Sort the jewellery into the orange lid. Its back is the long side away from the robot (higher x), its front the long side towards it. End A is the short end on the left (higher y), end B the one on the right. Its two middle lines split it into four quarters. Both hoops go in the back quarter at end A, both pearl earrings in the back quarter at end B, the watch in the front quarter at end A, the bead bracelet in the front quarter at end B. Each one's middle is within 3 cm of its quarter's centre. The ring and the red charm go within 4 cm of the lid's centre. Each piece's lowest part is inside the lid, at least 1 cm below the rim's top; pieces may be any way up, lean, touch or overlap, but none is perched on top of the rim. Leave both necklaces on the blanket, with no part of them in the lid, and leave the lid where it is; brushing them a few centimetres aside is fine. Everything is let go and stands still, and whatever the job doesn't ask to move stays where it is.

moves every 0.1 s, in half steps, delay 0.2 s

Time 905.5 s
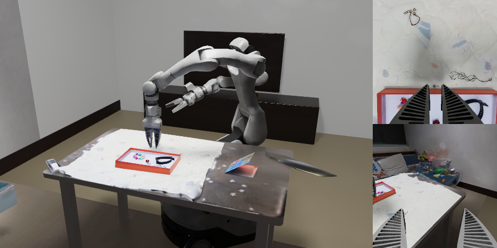C519 R466654772414538465463501593119e624611812 L450682681501600501597500474025e519547667

L497524490
L496520488
L495516490
L496514492
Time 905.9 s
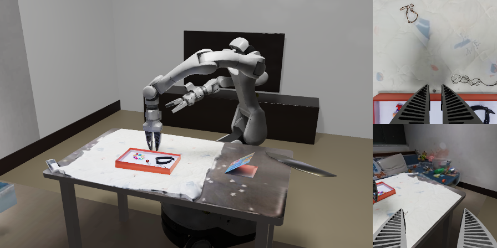C519 R466654772414538465463501593119e624611812 L450687681501600501597500474025e518551667

L497514490
L498512493
L498512493
L496510492
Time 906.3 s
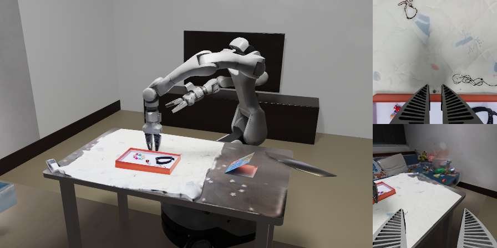C519 R466654772414538465463501593119e624611812 L450690680501600501597500474025e518553667

L496508492499500502475
L496504492499500502475
L500502494500500500492
L500502494498500499495
